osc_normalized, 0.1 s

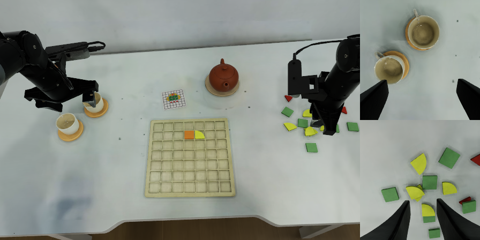R 365 -314 62, 4 -2 -100, 97 -23 4, 34. L 411 288 120, 17 -2 -99, 6 -100 3, 83. Camera 20 -2 630, 54 4 -84, -3 -100 -7

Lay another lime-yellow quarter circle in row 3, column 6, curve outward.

[0.008, -0.067, -0.031, -0.019, -0.003, -0.007, 0.31, 0.000, 0.000, 0.000, 0.000, 0.000, 0.000, -0.68]
